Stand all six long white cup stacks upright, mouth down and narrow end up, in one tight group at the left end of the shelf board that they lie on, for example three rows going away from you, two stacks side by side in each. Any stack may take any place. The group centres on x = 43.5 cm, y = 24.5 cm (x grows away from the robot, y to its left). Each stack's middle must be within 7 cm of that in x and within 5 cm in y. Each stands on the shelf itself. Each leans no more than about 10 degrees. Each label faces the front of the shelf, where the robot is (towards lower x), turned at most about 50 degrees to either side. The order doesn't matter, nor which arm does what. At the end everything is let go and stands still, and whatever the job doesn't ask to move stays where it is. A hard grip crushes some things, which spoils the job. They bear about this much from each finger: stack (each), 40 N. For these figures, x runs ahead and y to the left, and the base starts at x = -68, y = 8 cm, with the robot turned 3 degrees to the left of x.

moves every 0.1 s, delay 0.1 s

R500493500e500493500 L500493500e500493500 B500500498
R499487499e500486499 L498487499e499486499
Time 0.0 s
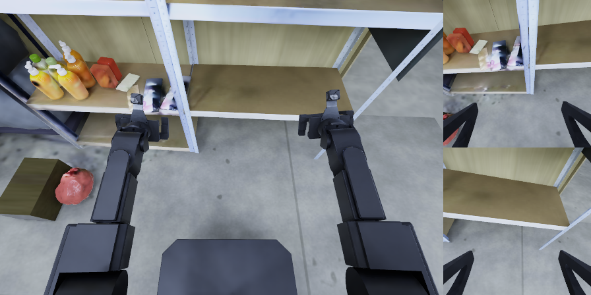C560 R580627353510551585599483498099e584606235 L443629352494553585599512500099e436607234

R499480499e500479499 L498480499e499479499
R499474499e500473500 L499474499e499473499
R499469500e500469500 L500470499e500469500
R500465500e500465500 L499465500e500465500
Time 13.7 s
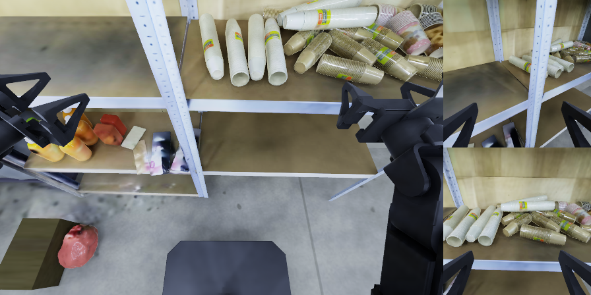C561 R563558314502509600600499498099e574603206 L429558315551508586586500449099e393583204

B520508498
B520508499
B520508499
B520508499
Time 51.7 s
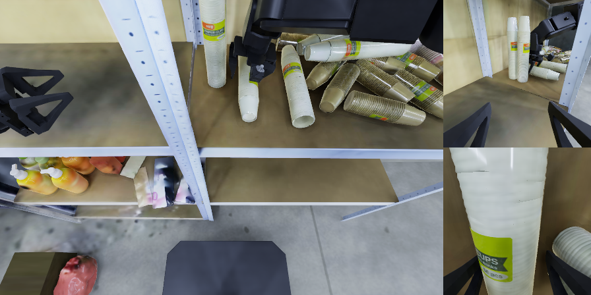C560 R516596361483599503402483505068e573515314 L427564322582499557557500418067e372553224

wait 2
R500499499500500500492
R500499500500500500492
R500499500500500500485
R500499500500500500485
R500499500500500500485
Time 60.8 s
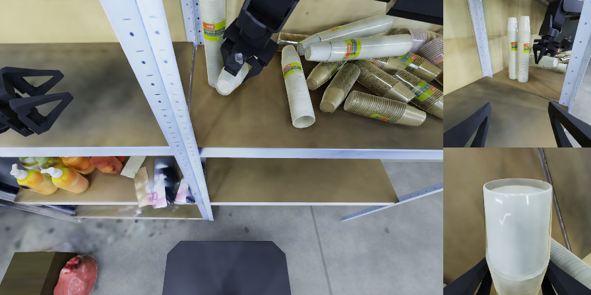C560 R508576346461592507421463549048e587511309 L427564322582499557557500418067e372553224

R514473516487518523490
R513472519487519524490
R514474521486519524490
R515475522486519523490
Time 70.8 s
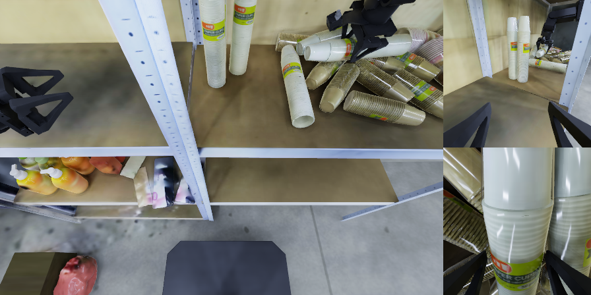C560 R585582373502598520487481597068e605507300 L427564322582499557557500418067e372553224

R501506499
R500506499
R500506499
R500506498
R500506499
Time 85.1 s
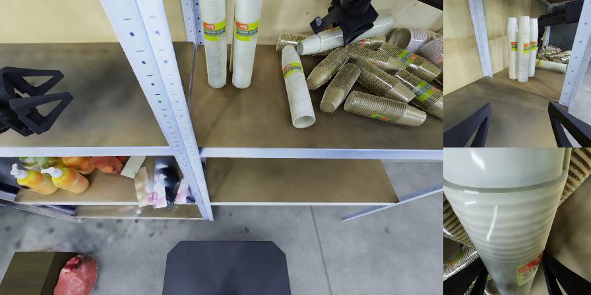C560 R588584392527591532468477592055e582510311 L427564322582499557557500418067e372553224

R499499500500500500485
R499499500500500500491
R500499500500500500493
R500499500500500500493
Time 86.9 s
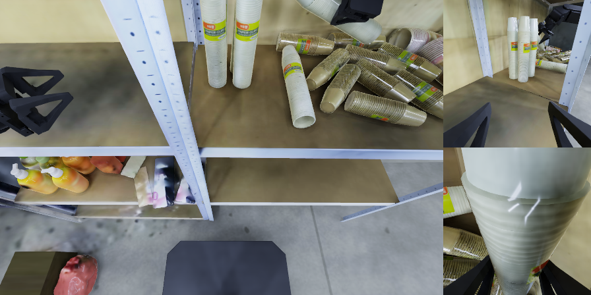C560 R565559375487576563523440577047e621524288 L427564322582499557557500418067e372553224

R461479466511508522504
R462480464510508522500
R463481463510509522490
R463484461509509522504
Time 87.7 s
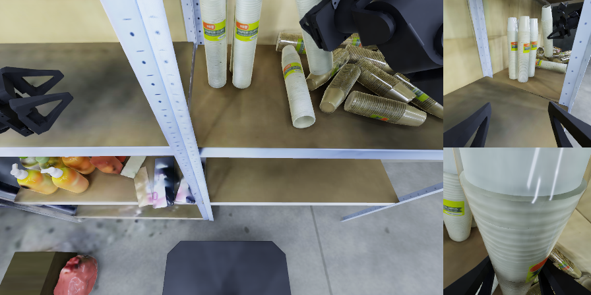C560 R540551349479544587580457542045e618553279 L427564322582499557557500418067e372553224

R465508452504509525500
R470517455503508523500
R472524457501508522500
R478524472499506518500
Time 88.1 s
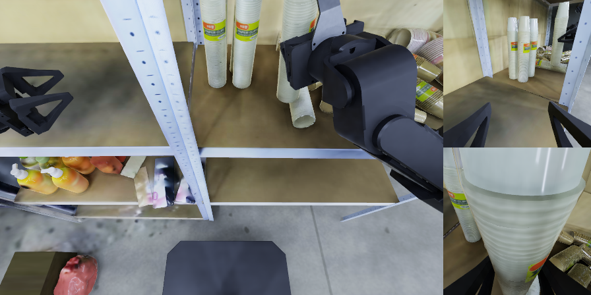C560 R532554335482531593595480525045e607573276 L427564322582499557557500418067e372553224

R481519485499504515500
R492508499501504508500
R495503505501502503500
R498500506
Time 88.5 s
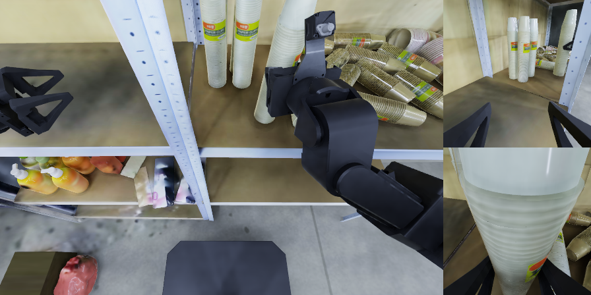C560 R527561329482528594598497520045e597585269 L427564322582499557557500418067e372553224

R499500504
R499499503
R499498503
R499499503
R499499503
R499499502
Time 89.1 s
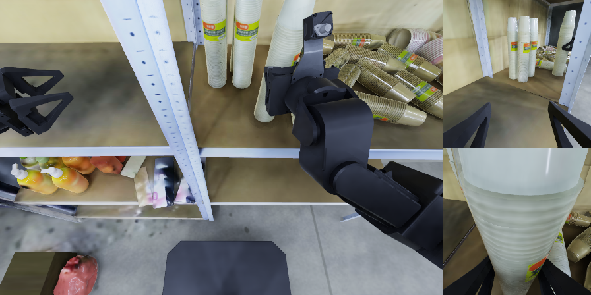C560 R527562330483528594598497519045e597586269 L427564322582499557557500418067e372553224

R499498501
hold
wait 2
R500500503499501500500
R499500505499502500500
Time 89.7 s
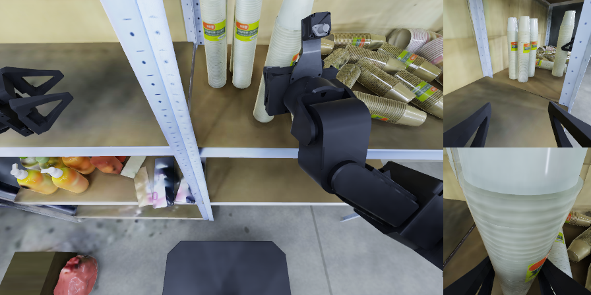C560 R526562330483529594598497519045e595586270 L427564322582499557557500418067e372553224

R498501516499506499500
R498500525500509497500
R496501528500507497500
R497503525501504498500
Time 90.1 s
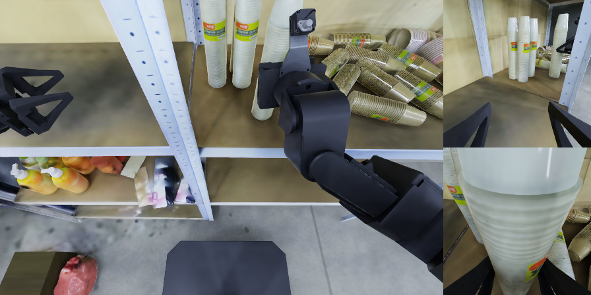C560 R525564337491532594599495511045e591587272 L427564322582499557557500418067e372553224

R501505515
R502505507e497503496
R501503502e497504495
R501503500
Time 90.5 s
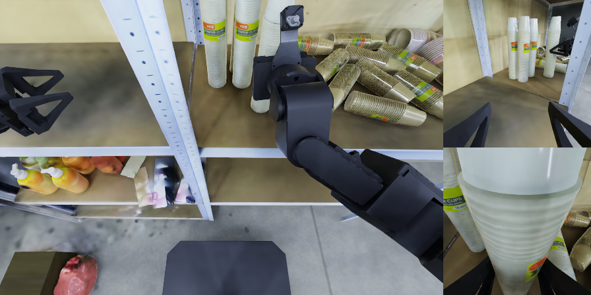C560 R525565341493529595599495509045e589587273 L427564322582499557557500418067e372553224

R500505499
R501502500
hold
hold
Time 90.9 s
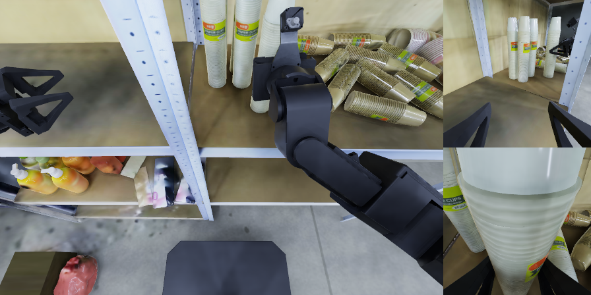C560 R525566341493530595599495509045e589587273 L427564322582499557557500418067e372553224

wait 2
R500500500499500500530
R501500500499500500530
R500500500500500500520
hold
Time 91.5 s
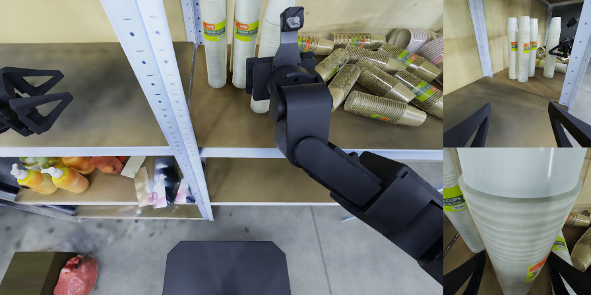C560 R525566341493530595599495509073e589587273 L427564322582499557557500418067e372553224

hold
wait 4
R500499500500498500500
R500499500500496500500
R502498501502489500500
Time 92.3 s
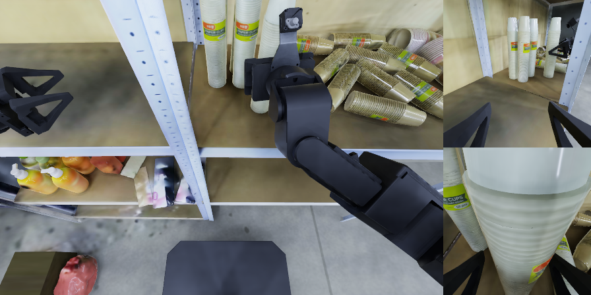C560 R524567341490531595599495512073e592586272 L427564322582499557557500418067e372553224

R502497502503483500500
R508493504507481500500
R504490505509478503500
R507491504509478503500
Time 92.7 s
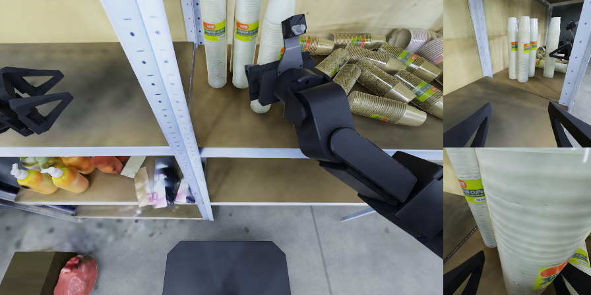C560 R521567342460524589591496542073e604580268 L427564322582499557557500418067e372553224

R508494504509478504500
R509498505508479504500
R511500507507479504500
R510500507504478503500
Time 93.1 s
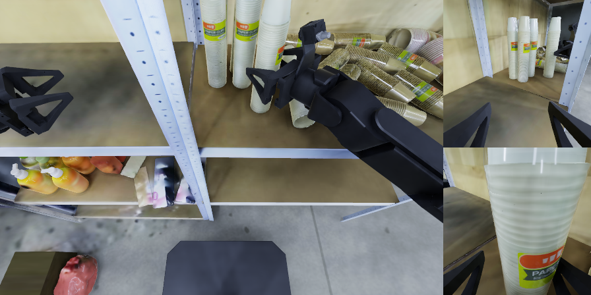C560 R520567339428510569569497572074e617572265 L427564322582499557557500418067e372553224

R511497511503479502500e514475509
R510495512502479501500e507476516
R509497511500479500500
R510497513501480498500
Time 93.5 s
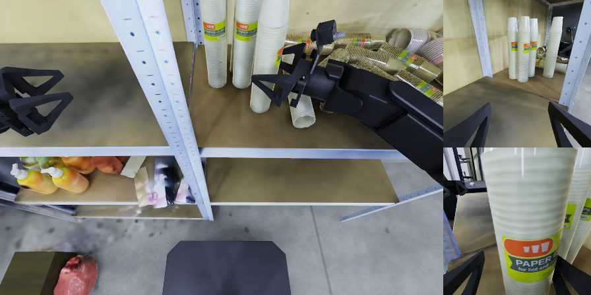C560 R520566338408505538538497592074e621563268 L427564322582499557557500418067e372553224

R509498512500480498500
R506499511499485499500
R502498511499489500500
R498497505499492501500
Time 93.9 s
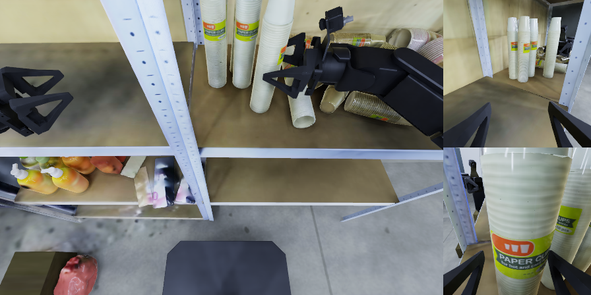C560 R522567339401508514514496599074e620557276 L427564322582499557557500418067e372553224

R499496507
R499495504
R498494501
R498493500
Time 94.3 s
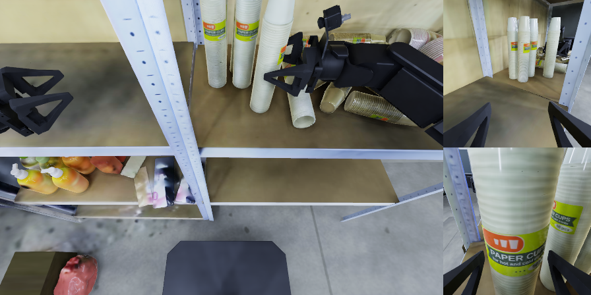C560 R523567341401508513512497599074e618556279 L427564322582499557557500418067e372553224

R498494500
R498494500
R498496500
R498497500
R499498500
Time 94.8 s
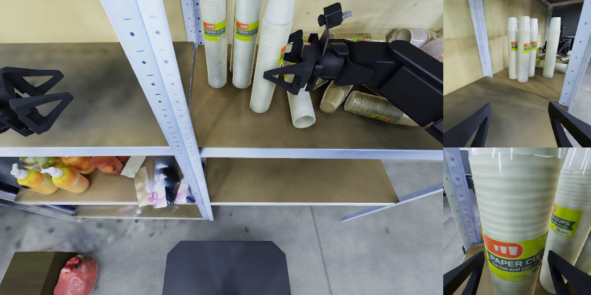C560 R522566341401507512512497599074e618555279 L427564322582499557557500418067e372553224

hold
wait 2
R500499500500499500492
R500499500500500500492
R500499501500500500485
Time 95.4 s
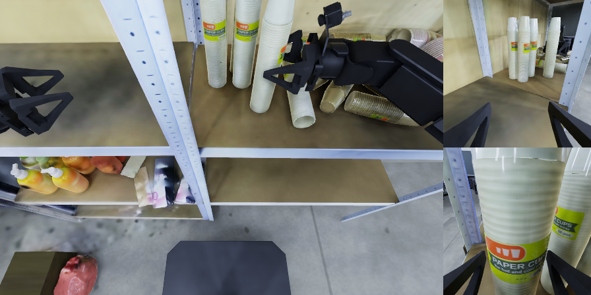C560 R522566341401507511511496599065e618555279 L427564322582499557557500418067e372553224

R500499499500500500485
R500499500500500500485
R500499499500500500488
R500499500500500500490
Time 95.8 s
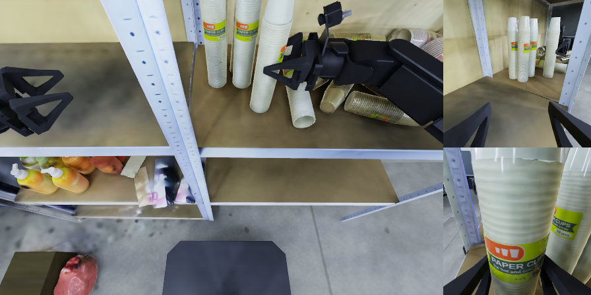C560 R522566341401507511511497599048e618555279 L427564322582499557557500418067e372553224

R500499499500500500492
R500499500500500500492
R500499499500500500492
R500494500
R500489500
R496478499502505500490
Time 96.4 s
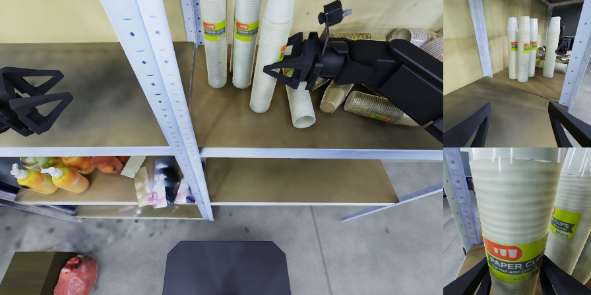C560 R522565341401507512512498599048e618555279 L427564322582499557557500418067e372553224

R491467500504511500490
R485477493506515500490
R480491491507519501490
R475508484504520501490
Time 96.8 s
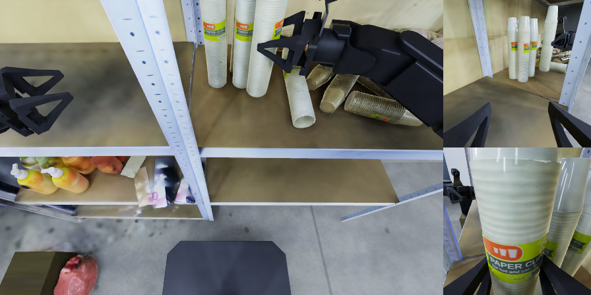C560 R518557346408506539538491592048e618558276 L427564322582499557557500418067e372553224

R472508482503519502490
R469497482504519504490
R472493484503520504490e464546489
R474493482500521505490e456548489
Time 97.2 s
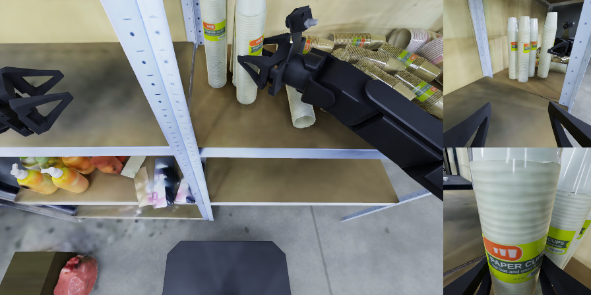C560 R510563344427506568567487573048e609573271 L427564322582499557557500418067e372553224

R475494482499522506490
R476492480499522506490
R476494479497521506490
R478496480496519507490
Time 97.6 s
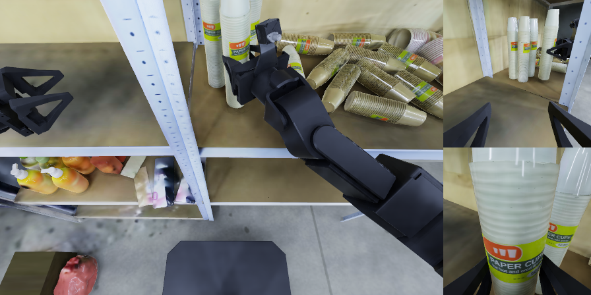C560 R506562341453504588588490547048e592587269 L427564322582499557557500418067e372553224

R481496483496519506490
R485498494497516504490
R484502503496511503490
R494504508497508500490
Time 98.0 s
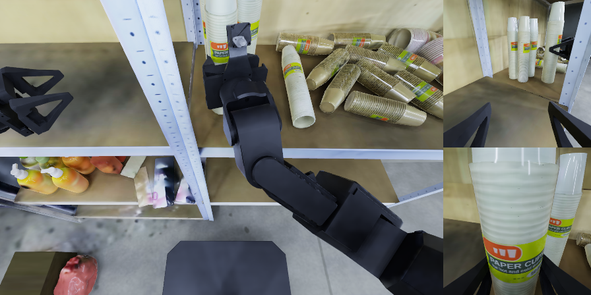C560 R499559337479505598598499521048e570596268 L427564322582499557557500418067e372553224

R497503507499503500490
R502501505
R502500503
R503500502
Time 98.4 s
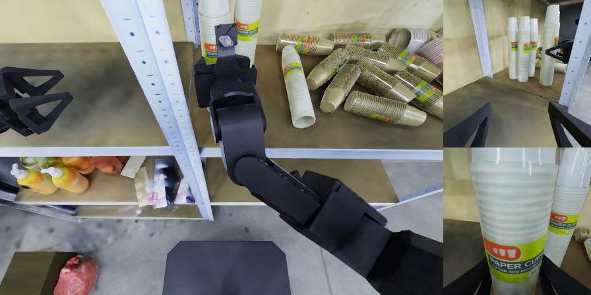C560 R497561338480507598598499520048e565597268 L427564322582499557557500418067e372553224

R503500501
R503499501
R503499501
R502499501
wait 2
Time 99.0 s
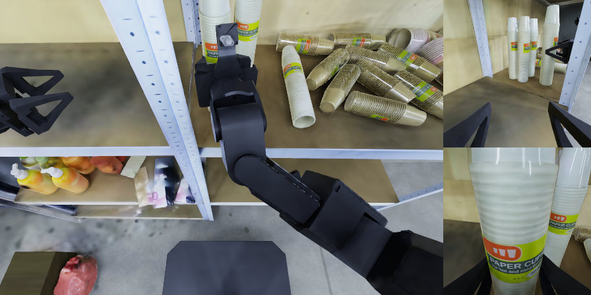C560 R498561338481507598598499519047e565597268 L427564322582499557557500418067e372553224

hold
R500500503
R500500505
R499502512500502500490
R497503519
R495502523501502500490
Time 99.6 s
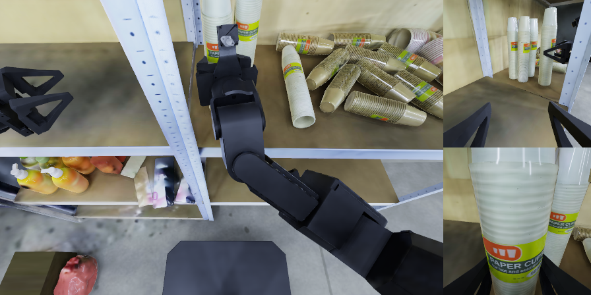C560 R498563342483508598598500517047e565597269 L427564322582499557557500418067e372553224

R497500524
R496503517
R498503511
R498502505
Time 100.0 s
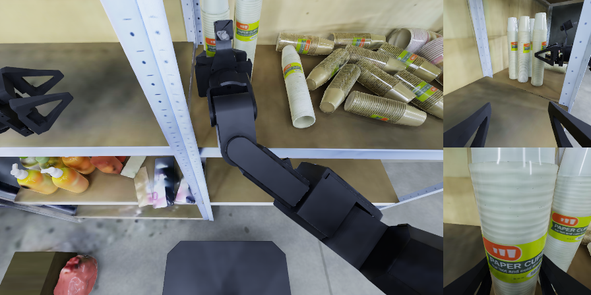C560 R498566348485507599599499515047e564595271 L427564322582499557557500418067e372553224

R498501502
R498502501
R498504501e502496504
R498503500e502496505
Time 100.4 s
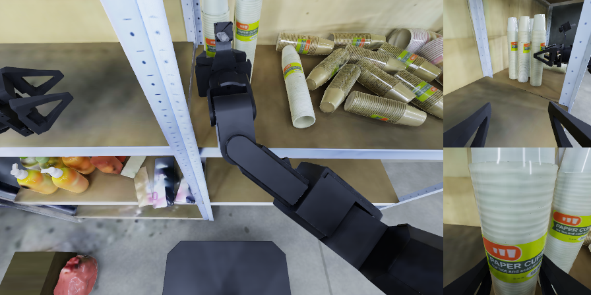C560 R498566349485506599599500515047e563595271 L427564322582499557557500418067e372553224

R496503500
R498502500
R498503500
R499502500
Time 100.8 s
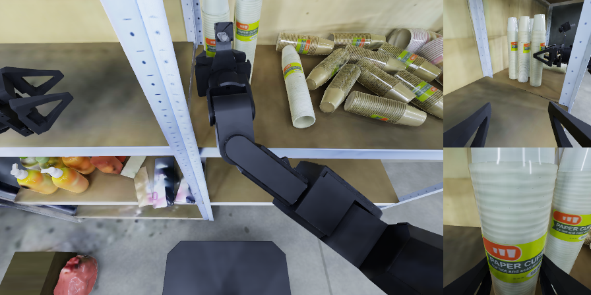C560 R497566349485505599599501515047e563595271 L427564322582499557557500418067e372553224

R499502500
R499502500
hold
hold
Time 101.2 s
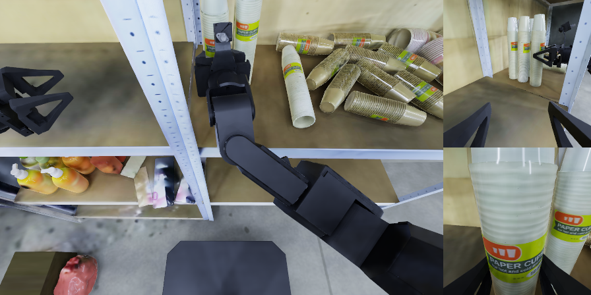C560 R497566349485505599599500515047e564595272 L427564322582499557557500418067e372553224

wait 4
R500501500499500500522
R500501500499500500522
R501499500500501500516
R500495499
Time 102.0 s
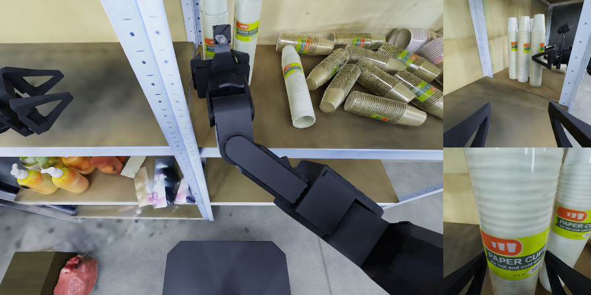C560 R497567349485507599599499515067e564595272 L427564322582499557557500418067e372553224

R500495493
R501495487
R509496471496499501500
R518501456491499500500
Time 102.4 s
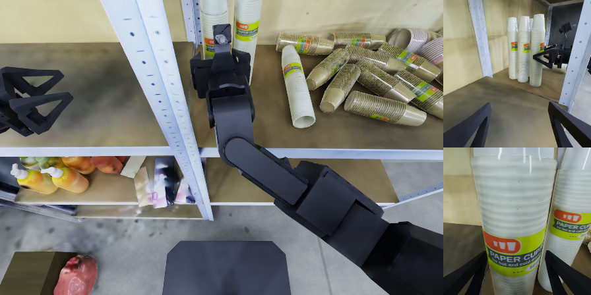C560 R498567345486510598599498515067e567595271 L427564322582499557557500418067e372553224

R536504473483498501500
R546505497475497502500
R558495520475501499500
R557487529477503498500
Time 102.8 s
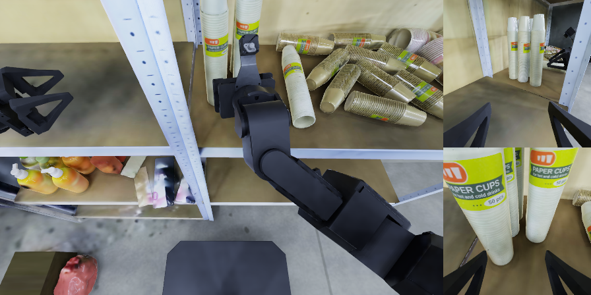C560 R513577339482547586598503519067e577593270 L427564322582499557557500418067e372553224

R550489532477504498500
R548497532474505496500
R545500534476507495500
R539498534479508495500
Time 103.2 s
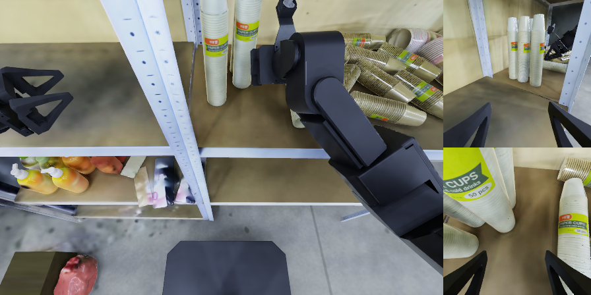C560 R528577349483578561599511513067e590575283 L427564322582499557557500418067e372553224

R543496535480507487500e540397548
R537499534477507490500
R532501534477508489500
R529503533477510491500e486429528
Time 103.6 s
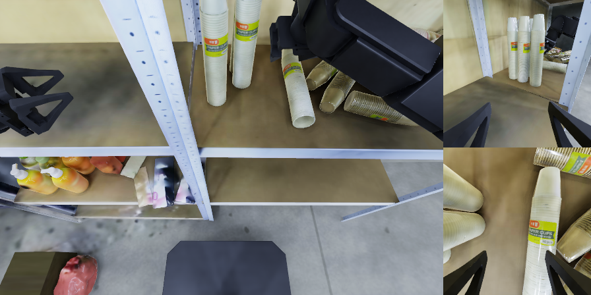C560 R541578359496595531600502505067e600543299 L427564322582499557557500418067e372553224

R526506528483509490500
R520507524488508492500
R502512510492503497500
R499510505497501498500
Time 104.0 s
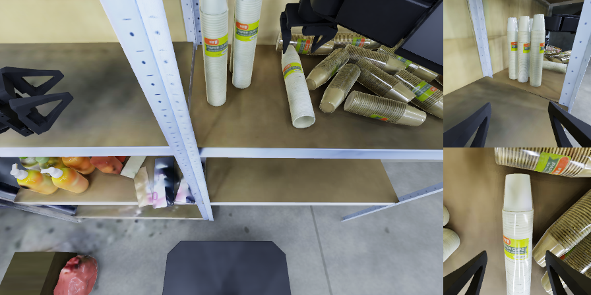C560 R550581368508599511600493496067e596528305 L427564322582499557557500418067e372553224

R496502502e495490503
R495500501e495489503
R498497501
R497492503
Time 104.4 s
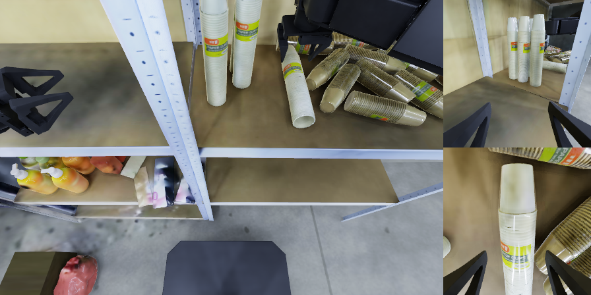C560 R550584367507599509600493496067e595527306 L427564322582499557557500418067e372553224

R496493503
R496494502
R496495502
R496497501
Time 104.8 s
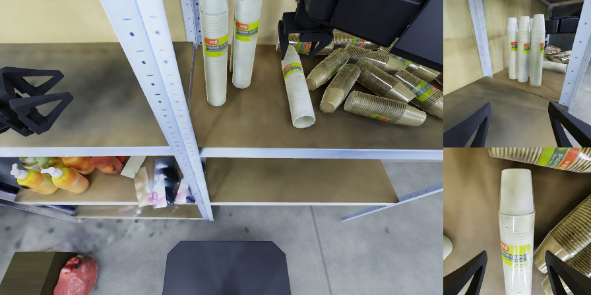C560 R550583367508599510600493496067e594526306 L427564322582499557557500418067e372553224

R496498500
R497498500
hold
hold
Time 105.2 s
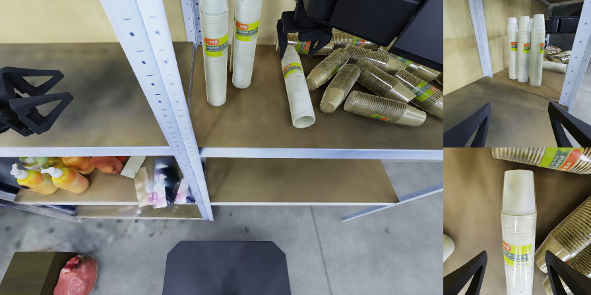C560 R549583368508599510600493497067e594526307 L427564322582499557557500418067e372553224

hold
R500501500
R500504501
R502513501498500500500
R503523500497500500500e494497503
R504528501497501500500e494498503
R509531499498501497500
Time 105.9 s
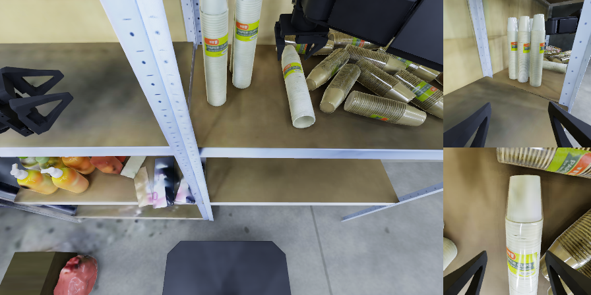C560 R549589368507599509600493498067e593526307 L427564322582499557557500418067e372553224

R505525500
R503524497
R502519496e496500502
R501511497e496494502
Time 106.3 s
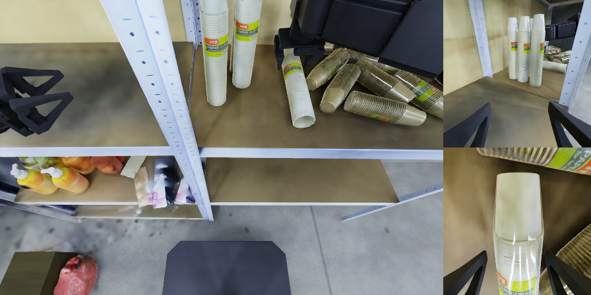C560 R549596369505599509600495496067e592528307 L427564322582499557557500418067e372553224

R504505498
R502498501
hold
hold
